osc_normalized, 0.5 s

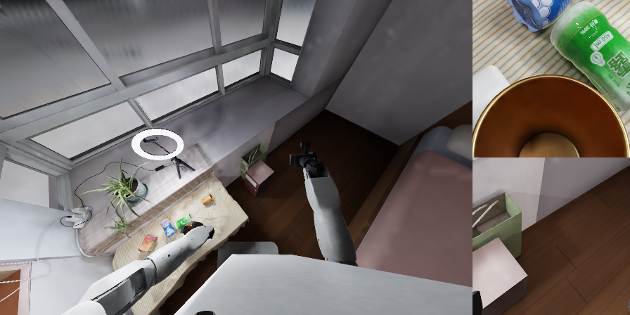R 606 -293 485, 80 -9 -59, 0 -99 15, 89. L 237 398 117, 7 68 -73, 99 -10 0, 70. Base. Camera 160 62 1139, 55 2 -83, 0 -100 -3

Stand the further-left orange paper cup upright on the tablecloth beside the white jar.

[-0.008, -0.002, 0.022, 0.004, 0.005, 0.003, -0.98, 0.058, 0.013, -0.040, 0.241, -0.063, 0.145, -0.46, 0.000, 0.000, 0.000]
